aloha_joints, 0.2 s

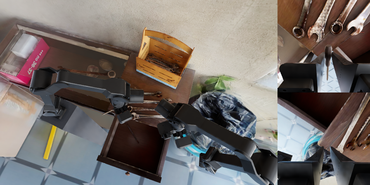R joints -29 80 53 -66 5 -56, 92 -201 82, 6 -6 -100, 83 56 2, 14. L joints 26 108 79 -67 -2 -26, 108 90 61, 0 11 -99, -71 -70 -8, 12. Camera -97 -82 881, 35 11 -93, 31 -95 0
[0.452, 1.890, 1.371, -1.162, -0.035, -0.452, 0.14, -0.507, 1.390, 0.929, -1.148, 0.081, -0.973, 0.16]

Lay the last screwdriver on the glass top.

[0.688, 1.794, 1.249, -1.113, -0.028, -0.158, 0.00, -0.111, 1.457, 0.941, -1.146, 0.152, -0.830, 0.01]
